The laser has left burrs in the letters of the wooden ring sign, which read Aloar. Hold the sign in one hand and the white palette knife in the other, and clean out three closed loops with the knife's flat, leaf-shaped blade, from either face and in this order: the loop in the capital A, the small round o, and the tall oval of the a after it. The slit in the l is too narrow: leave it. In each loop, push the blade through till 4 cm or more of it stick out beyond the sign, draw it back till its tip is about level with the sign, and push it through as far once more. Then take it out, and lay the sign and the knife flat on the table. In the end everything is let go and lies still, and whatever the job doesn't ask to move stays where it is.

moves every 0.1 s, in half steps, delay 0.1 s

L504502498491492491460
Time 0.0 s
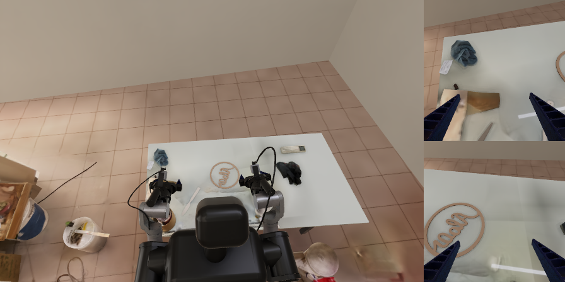C555 R553790395486558580598497520104e567786289 L440790387507556582600501490103e436787279

L510502493483484483460
L516500493472476474460e491486573
L518502493463468467473e485478593
L518502495460460471485
L518504493456454469500
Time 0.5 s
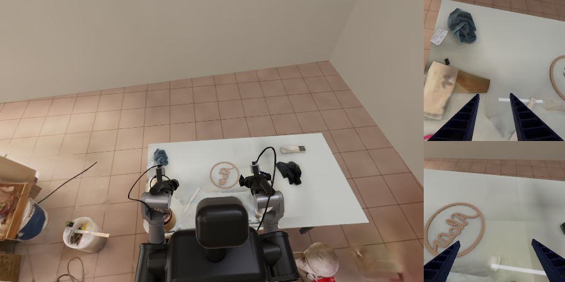C555 R553790395486558580598497520104e567786289 L443791385506572570598482511047e436784293

L516506493456452475500e327370595
L507516483448440476500e357348597
L507520481442428478500e411352599
L503518482442420480500e457370591
L503514486449416486500e492394579
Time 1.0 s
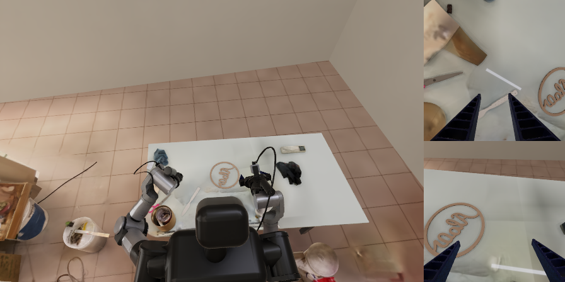C555 R553790395486558580598497520104e567786289 L450794382504591542578471556042e410761314

L507512491457424493500e517424563
L514514495466434497500
L516516493468432500500
L521520490472432502500e537468535
L521520492478430506500
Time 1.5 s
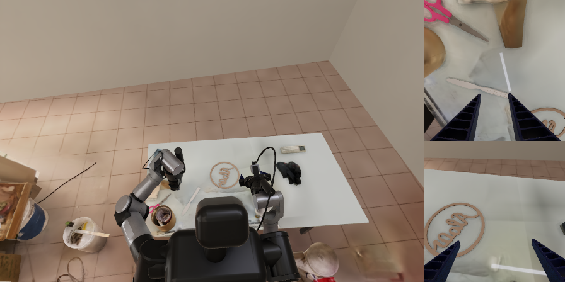C555 R553790395486558580598497520104e567786289 L453798379497600503517498598042e414744330

L523522492490428507500
L525524490498428506500
L527530490502430506500e504506500
L531532490502430506500e504502500
L523530492503438508500
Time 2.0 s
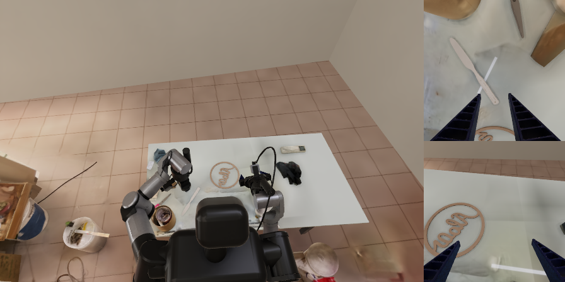C555 R553790395486558580598497520104e567786289 L461805376495600491443504582042e420744333

L525532492504446506500
L523534492502456504500
L521532492500466502500e506498504
L516526495500484500500e498486506
L504518500
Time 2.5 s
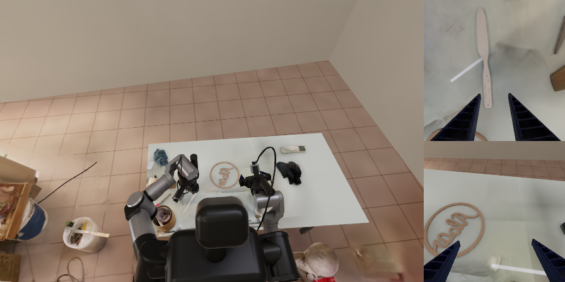C555 R553790395486558580598497520104e567786289 L467813375495600491414500551042e423746333

L502510500
hold
hold
hold
L507514489
L514526479500498500500
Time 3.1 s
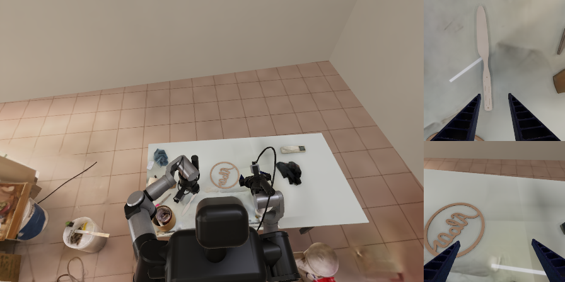C555 R553790395486558580598497520104e567786289 L468815375495600492414500551042e423746334

L512538479
L507546487500498500500e500504498
L503540492e498496502
L494526498
L496514502
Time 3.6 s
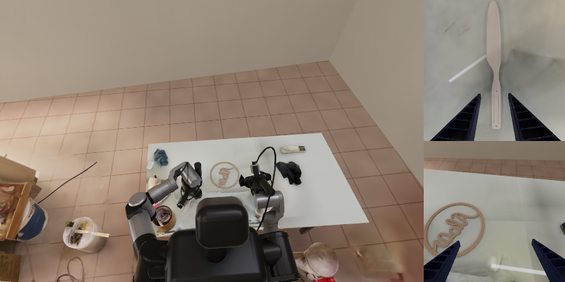C555 R553790395486558580598497520104e567786289 L471824371495600492413500550042e423748333

L498510500
L500508498
L500506498
Le498490504
Le498490504
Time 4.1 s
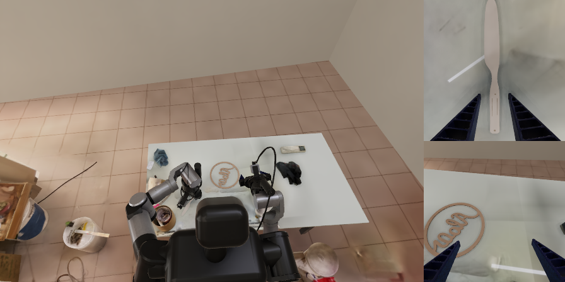C555 R553790395486558580598497520104e567786289 L470826371495600492413500549042e423748332

L498504498
L498502498
hold
L498504498
L498504498
hold
L498502498
hold
L498500498500500500460
L498500498500500500460
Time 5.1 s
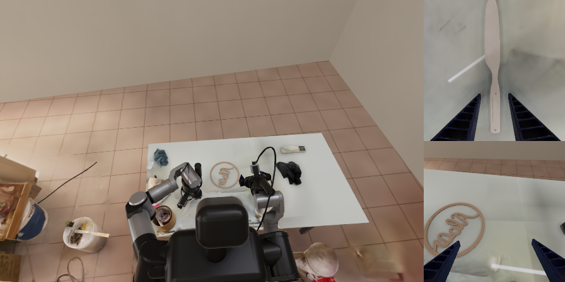C555 R553790395486558580598497520104e567786289 L470826371495600492413500550034e423747333

L498502498498500500473
L498502498498500500488
L498502498500500500488
L498500498500500500488
hold
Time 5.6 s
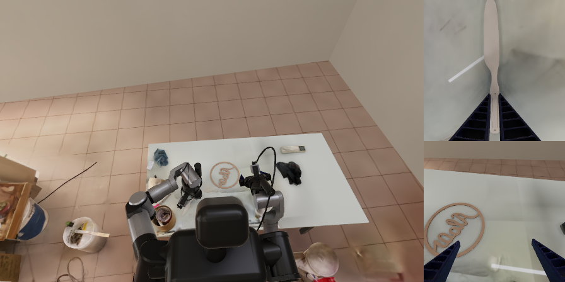C555 R553790395486558580598497520104e567786289 L470826371495600492413500550013e423747333

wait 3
L500494500500502502490
L500488500500506502490
L502482502500520500490
L504480506500532498490
L502484506502548500490
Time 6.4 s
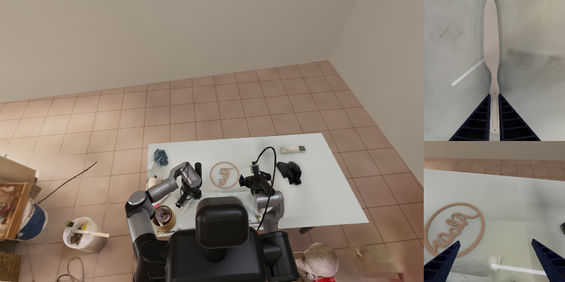C555 R553790395486558580598497520104e567786289 L470824371494599492419500559013e423746334

L502488506502562500490
L504492506502570500490
L505494508502574500490
L504496506500576500490
L504496506500574500490
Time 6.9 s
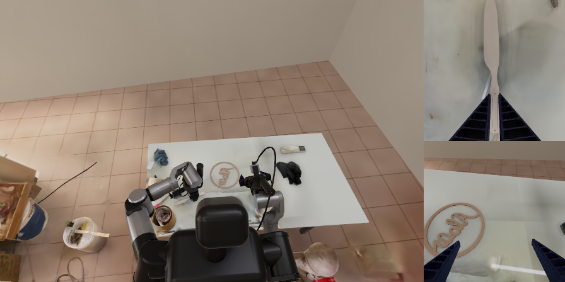C555 R553790395486558580598497520104e567786289 L470822372490599497469500595013e423743335

L505496508502574500490
L505496508502576500490
L504496506502576500490
L504496506502576498490
L504496506500576498490
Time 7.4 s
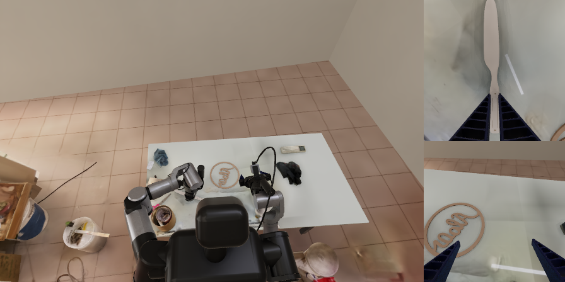C555 R553790395486558580598497520104e567786289 L470822373490599503534500594013e422740336

L504496506500574500490
L506496506502574500490e496504498
L506496506502576500490e494506496
L506496504500576500490
L504496506502574498490
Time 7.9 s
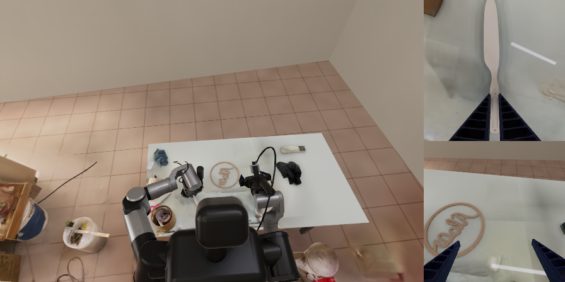C555 R553790395486558580598497520104e567786289 L471822374496600509591500541013e421739335

L504500506502566498490
L504506504500560500490
L504510504500544500490
L504510506502530500490e502512496
L504508504502518500490e502514496
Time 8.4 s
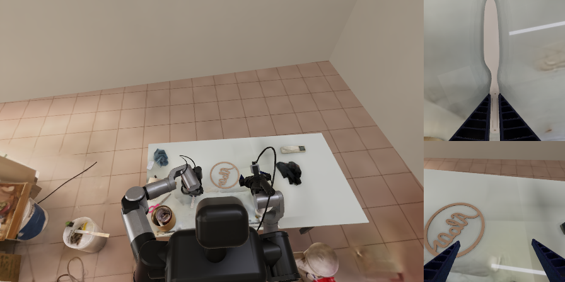C555 R553790395486558580598497520104e567786289 L471824374501600509600500490013e420738335

L506506500500508498490
L506502502
L506502502
L506500502
L506498502
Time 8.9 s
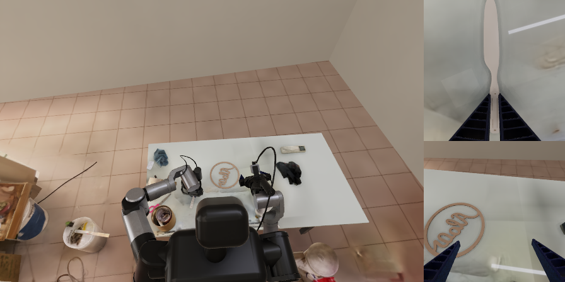C555 R553790395486558580598497520104e567786289 L471826375502600510598500482013e420740334

L506498502
L506498502
L504498502
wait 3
L500500502500500500522
L500500502500500500522
L500500500500500500516
hold
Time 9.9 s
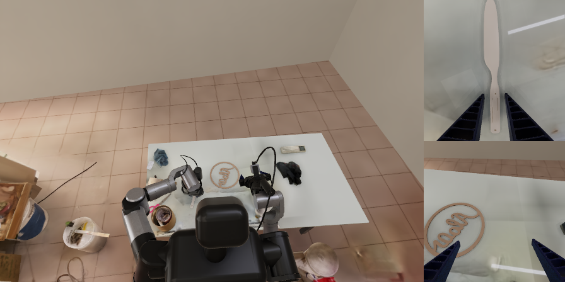C555 R553790395486558580598497520104e567786290 L472826375502599510598499482032e420740334

hold
hold
hold
R489508517488500499460 L500480498510500499509
R478514532478502496460 L500458498518500497509
R468532551463502493460e515462625 L498456496530500494505
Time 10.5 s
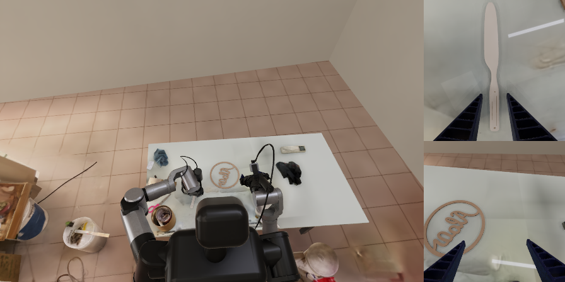C555 R552791395486561578598497520089e567785293 L472824375503599513598500482037e419740334

R460554559451502494466e515440643 L498462494540500493500
R466566557451502492479 L499478484538504493500
R466576549453502493493 L501488486536504493500
R474572534464502497500 L499498486524500494500
R482560525474502498500e500454552 L499502486514500497500e484524477
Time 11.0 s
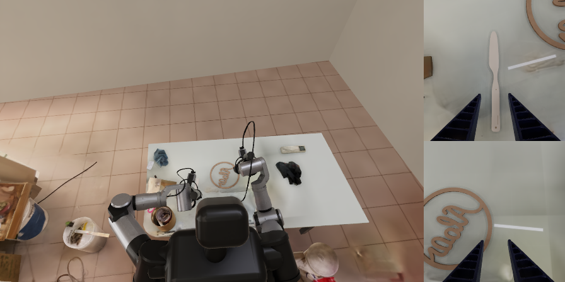C555 R543807410492588546598499518036e564771325 L472815375509588547598500482042e406738327

R489544513486500499500e518470529 L496502494508500499500e491518485
R501526508 L497504492
R500512502
hold
L496502500
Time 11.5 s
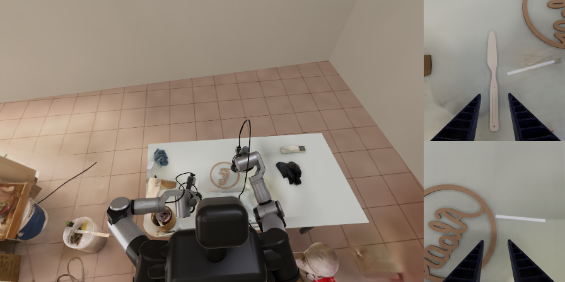C555 R541815412493592538598500517036e565766331 L472815374510585551598499482042e404741324

L496502500
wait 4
R496524502 L498524500
R492548507 L498548500
R496550498 L504552496
R500538496 L504538496
R500524498e516498499 L504524498
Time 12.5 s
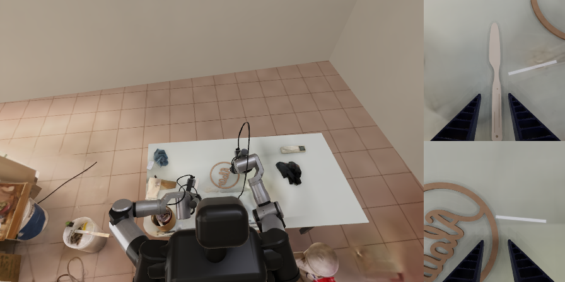C555 R540822413493592539598500517036e564767330 L471823374509585552598500482042e405745323

R498518496e518496503 L504516498
R504510500 L506508500
R500506498 L506506498
R502504498 L506504498
R502504498 L504504496
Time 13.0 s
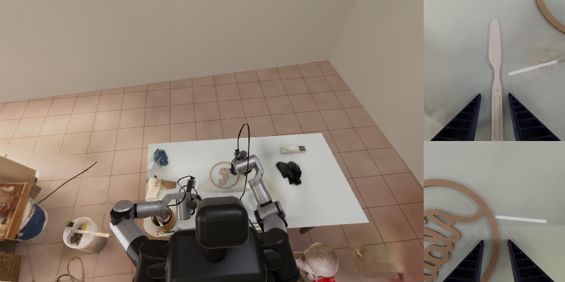C555 R540825413493592539598500518036e566766330 L471825375509585552598500482042e405747322

R502504498 L504504496
R500504498 L504504496
R500504498 L504504496
R502504496 L504504496
R502504496 L504504496
R500504496 L504504496
R500504496500500498464 L504504496500500500460
R502504498500498498464 L504504496500500500460
R498504496498498500479 L504504494498502500473
R500502496498500500492 L502504494498502500488
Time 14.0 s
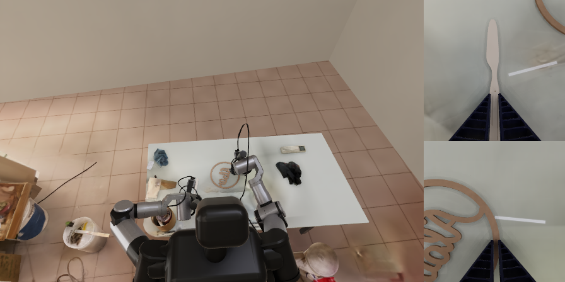C555 R540825414493592539598499518009e566766330 L471825375509585552598500482013e406747322

R500502496498500500492 L502504496498500500488
R500502496498500500492 L502504496498500500488
R500502498 L502504494
R500502498 L502504494
R500502498 L502504496
R500502496 L502504496
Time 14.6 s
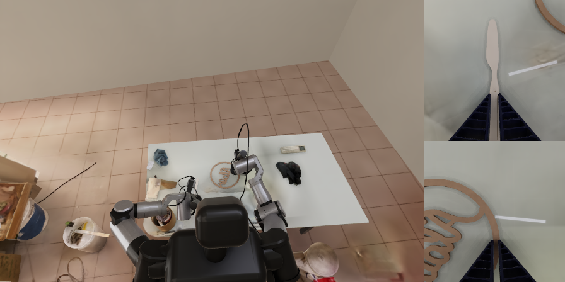C555 R540825414493592538598500518009e566766330 L471825375509585552598500482013e405746322

R500502496 L502504494
R500502498 L502504494
R500502498 L502504496
R500502498 L502504496
R500480496 L502486494
R500456496 L502468496
R500418500496504506492 L502438504506506498490
R496396498491508513492 L502420506510512497490
R491384491482516521492 L504424502514520499490
R486384477472520528492e514428549 L506430504518528497490
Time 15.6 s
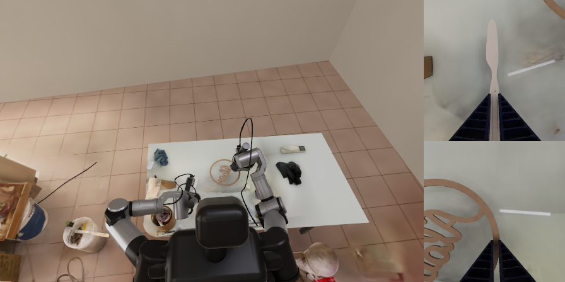C555 R540813411490594532599505515009e567762334 L471816374512584553598500478013e402741322

R484404469468522532492e533426542 L506454502520532497490
R483430465466524531492 L506472504522532496490e463490459
R477458456464522531492 L508500495518532497490e467504456
R474472454464522531492 L506508502520532497490
R472490450462522531492 L506520504520532499490
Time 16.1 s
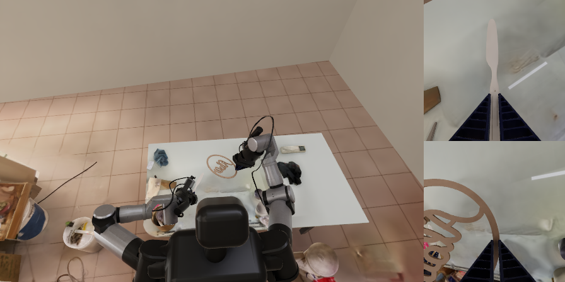C555 R534792400465593506593536489009e573746342 L473805375530573561587504452013e393735314

R468500452462522531492 L504528504518532499490
R466522448462524533492 L508534505518532497490
R460536445462524533492 L509536511520532499490
R462552453468520528492e518546467 L513532511516528499490
R469558464476516524492e518536469 L517524511514524497490
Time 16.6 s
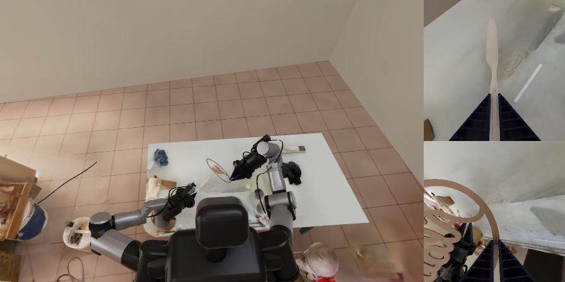C555 R523796385435574484571552452009e576753338 L476812377553559561567515427013e389738307

R490550477485510509492 L519512513510516497490
R493526488494504504492 L517504513506510500490
R494506500 L521492512504506500490
Re516490501 L521490512
R498496502e520486503 L519490509
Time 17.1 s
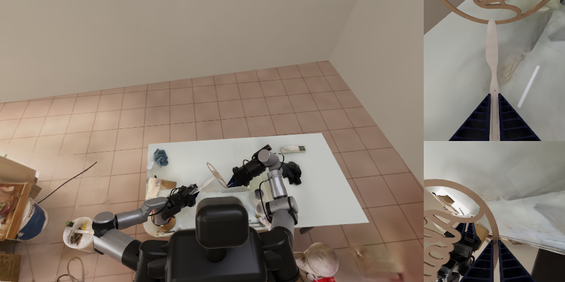C555 R520804380428567482563552443009e578758334 L480815380560555558559519421013e390741308

R504502502 L513492507
L508494503
R500496504 L506496502
R498496502 L506498500
L506498500
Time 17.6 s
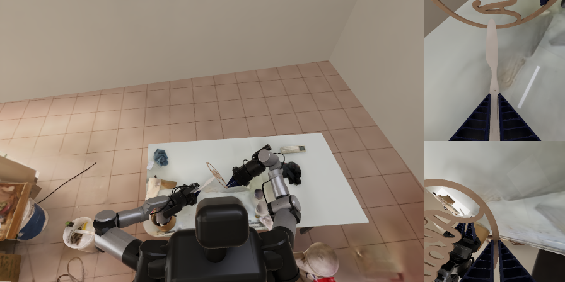C555 R520804380428567482563552443009e581756334 L481814381560555558559519421013e391741309

L506498500
L504498500
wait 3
L506498506502502500490
L511496511502504498490
L507498508
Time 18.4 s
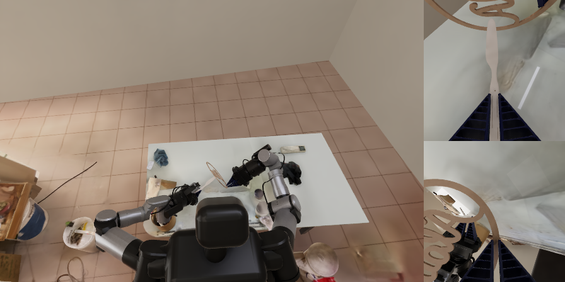C555 R520804380428567482563552443009e581756334 L483813381560555558558520421013e392741310

L504498506
L508498503
L508496505
L506496506
L509496507
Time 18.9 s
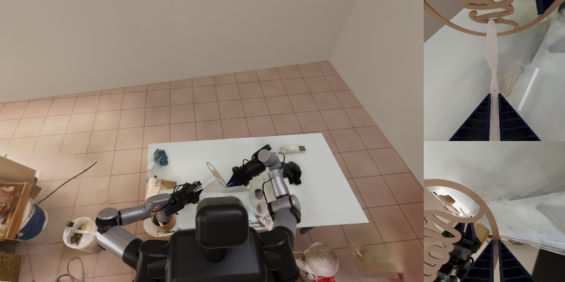C555 R520804380428567482563552443009e581756334 L485812383562554557557520420013e393741312

L508498505
L504498504
hold
hold
hold
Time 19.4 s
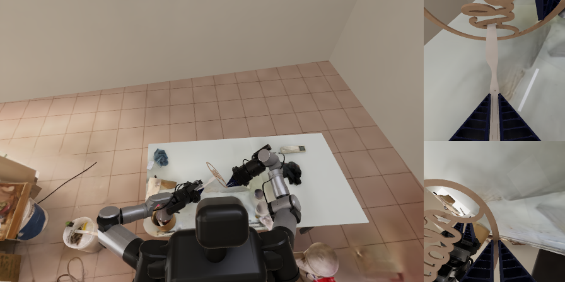C555 R520804380428567482563552443009e581756334 L487811384562554557557520420013e395740314

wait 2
L513494509
L527488518500498502490
L540478523
L540478525
L504496506
L469514482
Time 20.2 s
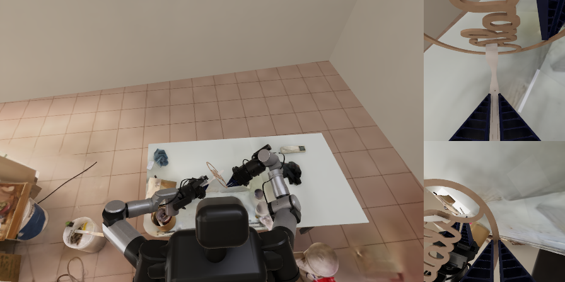C555 R520804381428567482563552443009e581756334 L493808388561554558558520421013e398740319

L452526472
L458522473
L494504494
L527484516
L546472527
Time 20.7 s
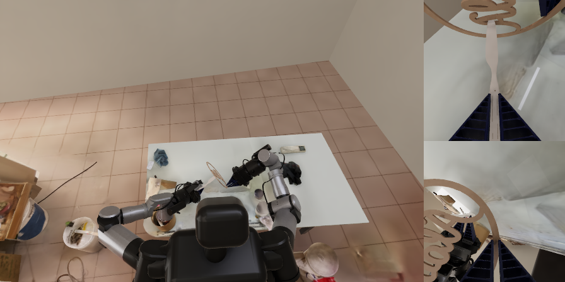C555 R520804381428567482563552443009e581756334 L487811384560555558558520421013e395741314

L544474529
L504496504
L464518479
L443532466e464516447
L445528466
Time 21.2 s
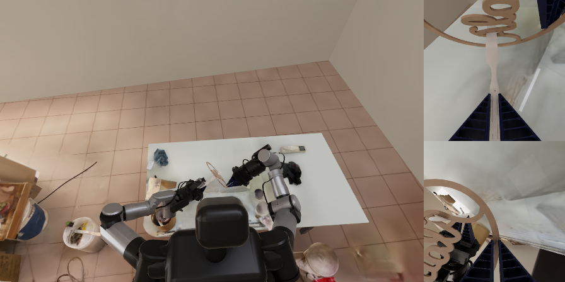C555 R520803381428567482563553443009e581756334 L489811385561554558557521421013e396740316

L457502465502498500490
L471476462504496502490
L483456457506496504490
L483452455508496503490
L496466472
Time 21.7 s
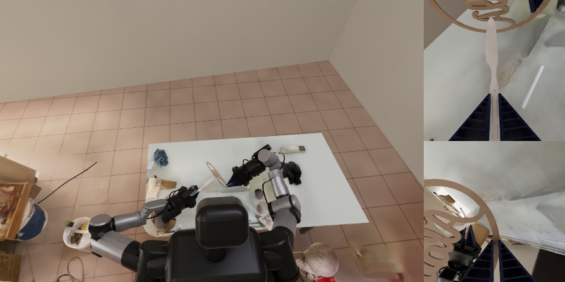C555 R520803381428567482563552443009e581756334 L479807376558554562559525423013e388739305

L503484490
L506490504
L507492508
L510494505
L508496505
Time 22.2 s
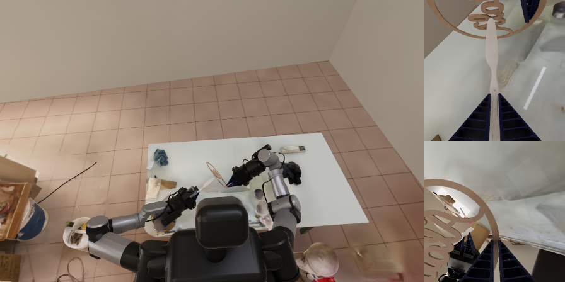C555 R520803381428567482563552443009e581756334 L480803374557553563559526424013e387738303

L504496502
hold
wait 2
L504498502498500504490
L508496503496500506490
L514490505
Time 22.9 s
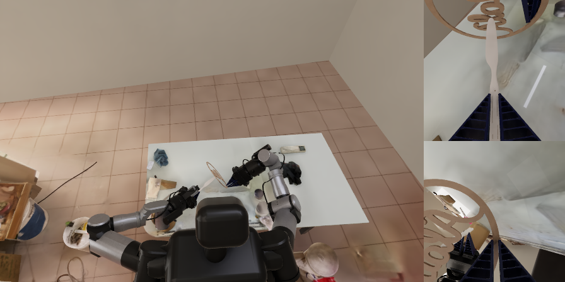C555 R520803381428567482563552443009e581756334 L481803375556555562559526424013e388737305

L512492505
L510494505
L510494505
L510494505
L510496505
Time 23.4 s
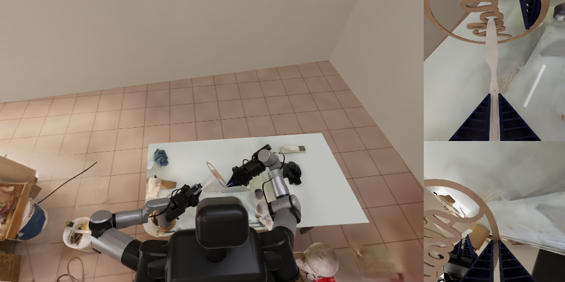C555 R520804381428567482563552443009e581756334 L484801376556555562559526423013e389737308

L508496505
L502500502
hold
hold
L517492509
L531484518
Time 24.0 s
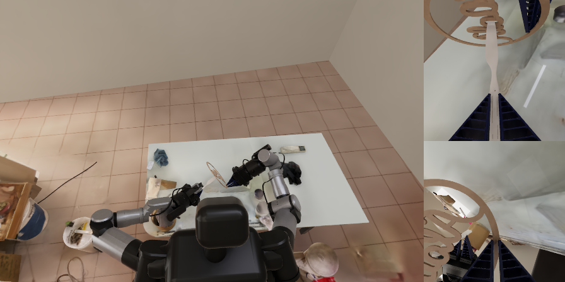C555 R520804381428567482563552443009e581756334 L485801377556555562559526423013e390737309

L540476525
L542478527
L506496506
L469514482
L452526472
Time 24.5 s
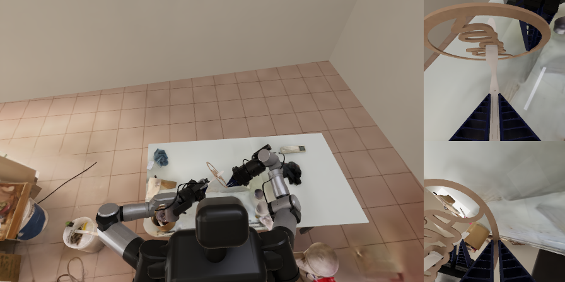C555 R520804381428567482563552443009e581756334 L491797380556555562558527423013e395737316

L458524471
L494504494
L527484518
L546472529
L546474529e531514534
